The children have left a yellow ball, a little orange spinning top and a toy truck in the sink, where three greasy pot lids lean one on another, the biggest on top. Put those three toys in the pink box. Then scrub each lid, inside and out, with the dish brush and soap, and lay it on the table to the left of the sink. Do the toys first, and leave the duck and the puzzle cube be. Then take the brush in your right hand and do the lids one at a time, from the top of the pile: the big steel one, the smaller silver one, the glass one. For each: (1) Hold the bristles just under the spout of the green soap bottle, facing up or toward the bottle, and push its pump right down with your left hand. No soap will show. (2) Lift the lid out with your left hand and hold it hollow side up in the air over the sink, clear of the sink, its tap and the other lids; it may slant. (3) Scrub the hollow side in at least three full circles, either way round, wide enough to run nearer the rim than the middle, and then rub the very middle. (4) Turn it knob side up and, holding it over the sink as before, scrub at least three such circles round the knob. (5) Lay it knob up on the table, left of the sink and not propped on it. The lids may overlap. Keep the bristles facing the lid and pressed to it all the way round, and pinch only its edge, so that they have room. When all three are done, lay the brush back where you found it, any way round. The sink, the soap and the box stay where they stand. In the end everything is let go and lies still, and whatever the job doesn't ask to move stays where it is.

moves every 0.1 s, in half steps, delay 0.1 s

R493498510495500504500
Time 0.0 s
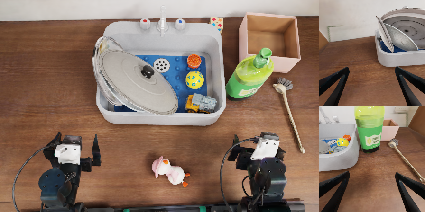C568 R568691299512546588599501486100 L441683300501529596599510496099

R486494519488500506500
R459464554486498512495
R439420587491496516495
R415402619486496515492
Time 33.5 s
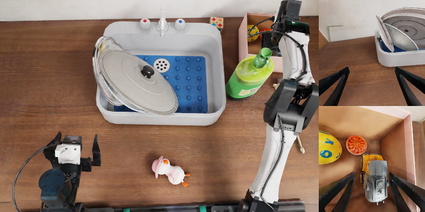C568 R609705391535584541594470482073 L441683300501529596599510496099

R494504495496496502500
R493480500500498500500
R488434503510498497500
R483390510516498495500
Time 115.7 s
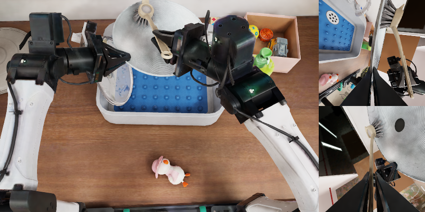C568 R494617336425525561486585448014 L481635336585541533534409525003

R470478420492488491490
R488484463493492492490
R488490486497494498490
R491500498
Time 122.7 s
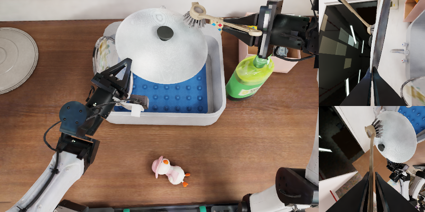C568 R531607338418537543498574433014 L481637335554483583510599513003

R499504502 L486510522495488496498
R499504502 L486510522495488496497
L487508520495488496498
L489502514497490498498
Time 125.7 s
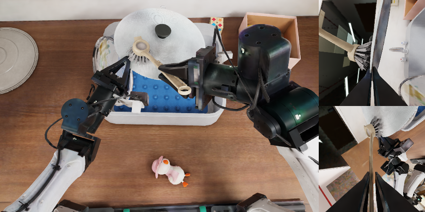C568 R498609312414535537505578437014 L480639338551484584511599511003

R622536522502490501490 L498504503
R612544574502494497490 L499506502
R604542604504500495490 L503506500
R569544640499508494490 L507506498497506498498
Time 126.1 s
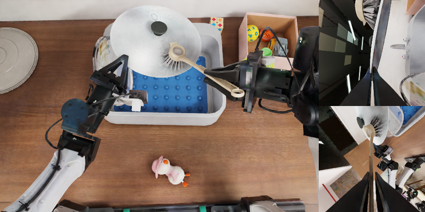C568 R520612311413535534504575435014 L479638339547484587509599513003

R541550661492516491490 L510506497497508498498
R483542652483518490490 L511506496497508498497
R441538644476522492490 L515504494497510498497
R397524610475522494490 L514504495497508498497
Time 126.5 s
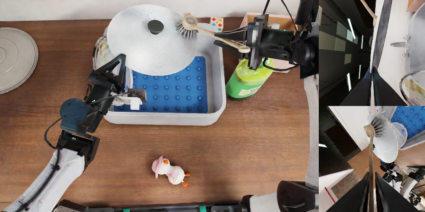C568 R529617336414536538503576435014 L477638339545484588509599513003

R374516580474520498490 L512504494498508499497
R363498522479518502490 L511504496
R362488476482514504490 L507504498
R385492426482512501490 L502504501
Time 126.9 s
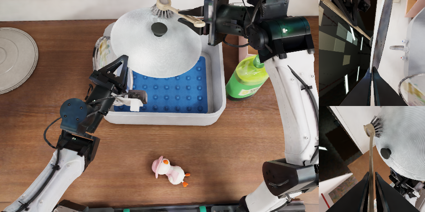C568 R506616351418538542503577436014 L479638338549484586512599511004

R405496390482508501490 L498504503500496503497
R446500359483504502490 L491504506500492503497
R476508349484502501490 L486504509500490503497
R528518363483502500490 L483504510500488503497
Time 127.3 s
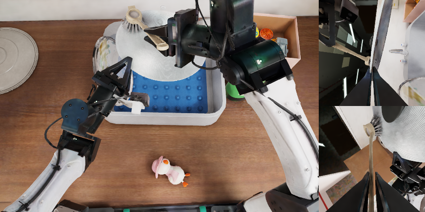C568 R490611332416537541504578438014 L481638337553484583513599510004

R564528378481502498490 L483504510500488503497
R594532408484498501490 L486504509500490503497
R608534426487492500490 L490504507499494502497
R620536480494492501490 L495504504
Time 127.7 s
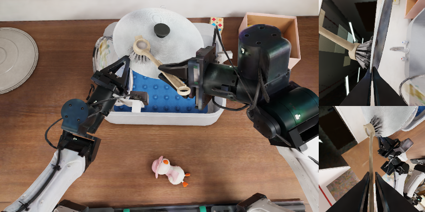C568 R501610310414535536505577437014 L480638338550484585511599512004

R620534520502488501490 L502506501
R613542573501494498490 L504504498
R603540603505500496490 L507504498
R567540636502508494490 L507502498497506498497
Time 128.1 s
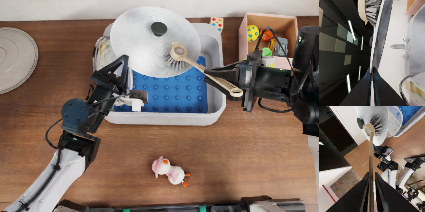C568 R522613314413535535504575434014 L478639339547484587509599513004

R539544655492514491490 L508502496497506498497
R482534647484516491490 L509498494500508497497
R441530644480520493490 L509496494500508497497
R396514607481520496490 L509496494501506498497
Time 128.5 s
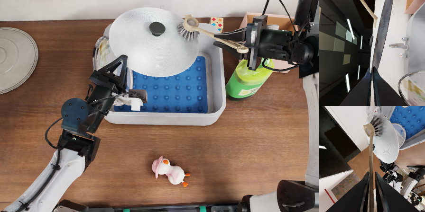C568 R529619337415537538503575433014 L478639339546485587510599511004

R374506578478520499490 L508496496
R366490519482518501490 L506496495
R365482476485514504490 L504498498
R387486427486512502490
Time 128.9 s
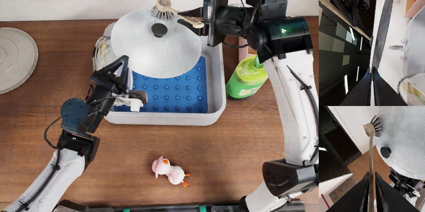C568 R506617351418539542503576435014 L479639338549485586512599510004

R405490390483508502490
R445496358483504502490 L496498502
R476504349484502501490 L492500504502494501497
R528518363483502500490 L491500506500492503497
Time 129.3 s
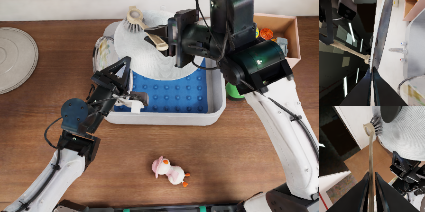C568 R490611332417537541504578438014 L480639338552485584512599510004

R562528379483502500490 L488500506500492503497
R593532407484498501490 L488502506500492503497
R608532421487490500490 L491502506500494500497
R618534476494488501490 L492502504
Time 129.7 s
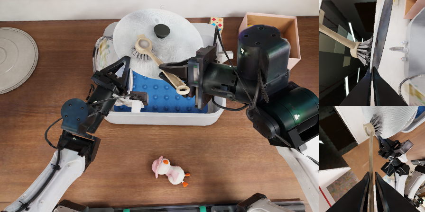C568 R501610311415536538504577437014 L480639338550484585511599512004

R618532516503486502490 L497502500
R609540568503492500490
R601538599504498498490 L504502498
R565538632498506496490 L505502496497506498497
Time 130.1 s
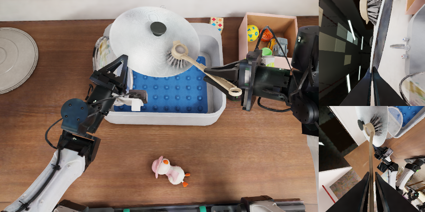C568 R523614315414536535504575434014 L478639339547484587509599513004

R539542655493512492490 L508502496497506498497
R481534648486516492490 L512500494498508499497
R441528641480518493490 L509498494500508497497
R396512604480518497490 L509498494501506498497
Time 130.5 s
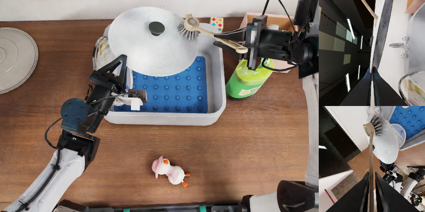C568 R527619340416537538503575434014 L478639339546485588510599512004

R374504578480518500490 L508498496
R366492519482518501490 L505498496
R364482475483516502490 L504498498
R383490426483512502490
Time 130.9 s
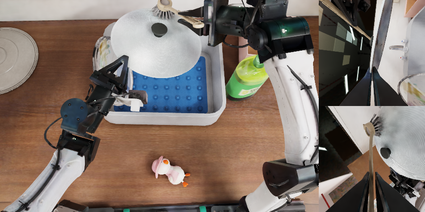C568 R506617351418539542503576435014 L479639338549485586512599511004

R400498390483508502490
R444474385483500502490 L495498504502494504497
R480454404483494502490 L491498506500492503497
R502466454487500500490 L490500507500492503497
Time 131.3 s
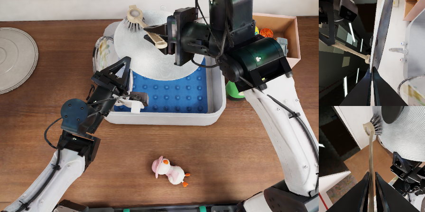C568 R491612337417538541504577437014 L480639338552484584512599511004

R503480482493502502490 L490500507500492503497
R498492493495504504490 L491500506500492503497
R498496496496504502490 L495500504
R498496496496504502490
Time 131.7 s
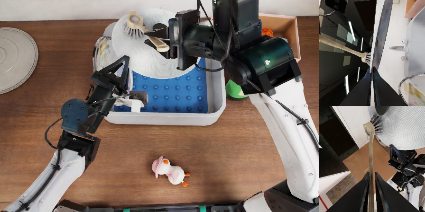C568 R491609331417540538506575434014 L479639338549484586511599512004

R498496496
R500496497
R501496498 L504498498
R501496498 L504496498
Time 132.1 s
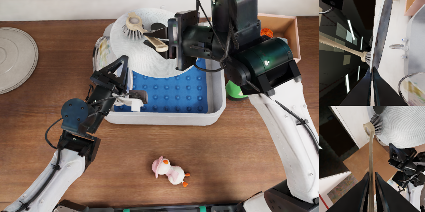C568 R491609331417540538504573432014 L478639339547485587510599511004

R502496497 L504496498
R502496497 L504494498
R504496498 L504494498
R504496498 L504494498
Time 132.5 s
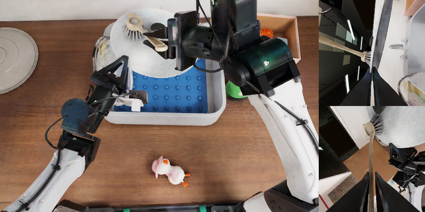C568 R491609331417540538504573432014 L478639339548485587510599511004

R501496498 L502494497
L501496498
L501496498
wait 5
R508490483496488509490
R517482465488478519490
R516514439492482514490
R512552424495492504490
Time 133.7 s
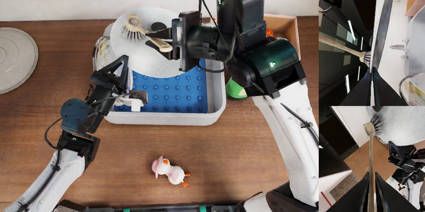C568 R492607329414537536503573432014 L479638338548484586510599512004

R540560407494492501490 L499506502
R566556402493490500490
R595548431492486501490 L496500502
R610542460495484504490 L495500504
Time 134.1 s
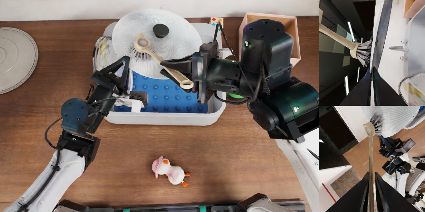C568 R502610313412532534503576435014 L479639338550485586510599511004

R616544520500484503490 L496500502
R614546561506486502490 L496502502
R595548610503494500490 L498502503
R580552643498502496490
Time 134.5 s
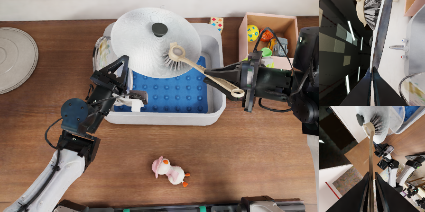C568 R522613313411532532503575433014 L478639338548485587510599512004

R531556659486508495490 L504504498
R491554661478512493490 L509502494500508497497
R442544647474514495490 L509500494500508497497
R408538631470516497490 L509502494500508497497
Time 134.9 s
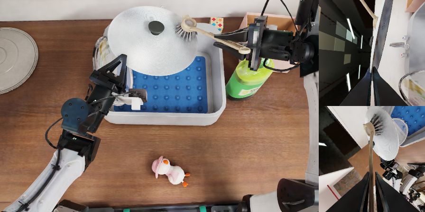C568 R527618339412533535502575434014 L477639339545485588509599512004

R378526586470514500490 L509502494498508499497
R361520551472512501490 L508504496498506499497
R364512487475508504490 L504504498
R372506444478504503490 L497504500
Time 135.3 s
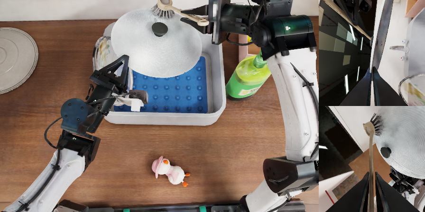C568 R508616351415535539501575434014 L479638338549484586512599511004

R404510398480502500490 L495506504499496504497
R432512368483498500490 L492504504501494506497
R476518356483494500490 L488504506502492504497
R508528363481494498490 L487502508502490504497
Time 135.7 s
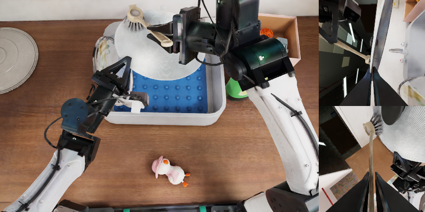C568 R492612337414534538502577436014 L481638337552485584513599510004

R552536389481494498490 L487504508500490503497
R578540406481492498490 L488504506500492503497
R600542438486488502490 L492504504
R613542463493484502490 L496504502
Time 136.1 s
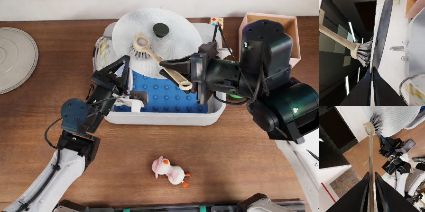C568 R501609312412532534503577436014 L479638338550484585510599512004

R616546520499484502490 L500504500
R614544561506486502490 L503504500
R597546611503494502490 L504504498
R581550642500502497490 L505504496498504496497
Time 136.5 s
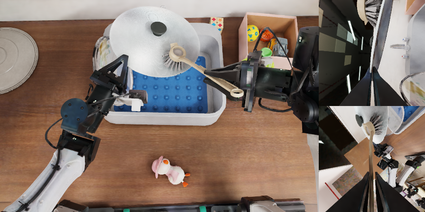C568 R520613311411533532503574433014 L478638339548484587509599513004

R529554657488506496490 L508502496498506496497
R488550659479510494490 L512498494498508496497
R440538645476512495490 L512496494500508497497
R408532628473514499490 L511496496500508497497
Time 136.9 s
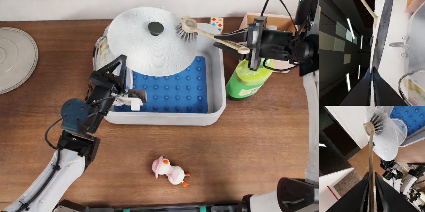C568 R528618336412534534502574433014 L477639339545485588509599512004

R379520584474514501490 L511496496501508498497
R361514548473512502490 L508496496
R365504486476510502490 L503496500
R373500442480506503490 L499496502
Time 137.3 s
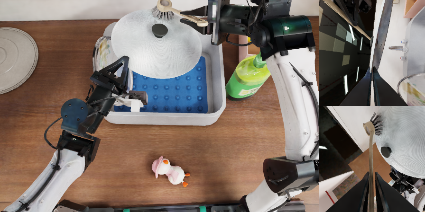C568 R510617352415536538501575433014 L479639338549485586512599510004

R408506400483502500490 L495498504502494504497
R435506371484498498490 L492498507502492504497
R478514360484496498490 L490496507502492504497
R508526363484494498490 L487496508503490502497
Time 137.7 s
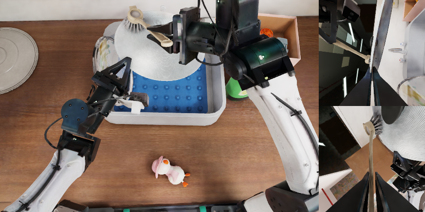C568 R492612337414535538502576435014 L481639337552485584513599510004

R553534387484494501490 L490496507503492502497
R578536406484492501490 L490498507502492501497
R601538439486488502490 L494498505
R613538463493484502490 L496498502
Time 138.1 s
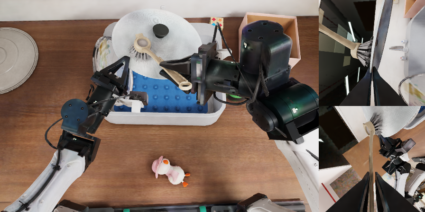C568 R501610313412533534503576435014 L479639338549485586510599512004

R614544518500484503490
R613544560508486503490
R596546608504494501490 L504498498
R581546639501500498490 L507498498498506496497
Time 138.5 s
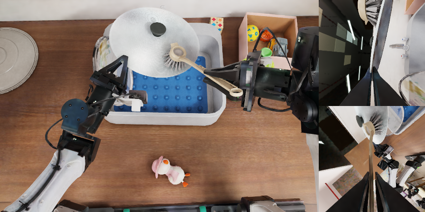C568 R522614314411533532503574432014 L478639339547485587509599512004

R530550656488506496490 L508498496500506497497
R488548659481510496490 L509496494500508497497
R438536641477512498490 L509494494500508497497
R406528627473514499490 L509494494500508497497
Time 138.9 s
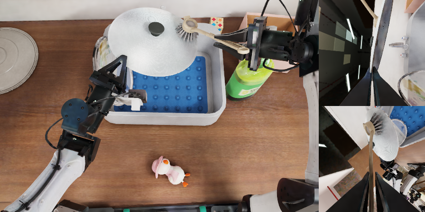C568 R529619336412534534502574433014 L477640339546485588509599512004

R377518583473512499490 L509494494501506498497
R361512551474512501490 L506494495
R366504489479508502490 L501494498
R375500443483506502490 L497494500
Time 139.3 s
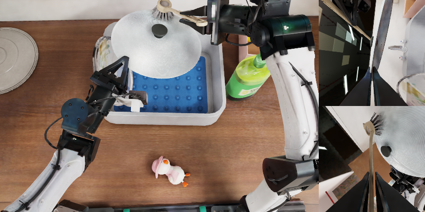C568 R507617351415536538502574433014 L479640338549486586512599510004

R409504398484502501490 L496494502
R436504369486498499490 L495494504503494502497
R479512359486496499490 L492494504503492502497
R508524363484494498490 L489494504503492502497
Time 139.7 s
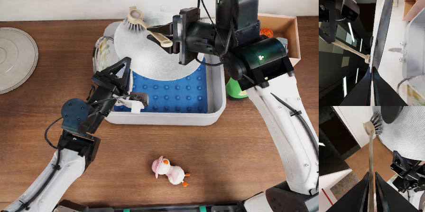C568 R492612333414534537503576435014 L480640338552485584512599510004

R552532389483494500490 L491496506503492502497
R580534408484492501490 L492496504502494501497
R601538439489488502490 L493498502
R613540463495484504490
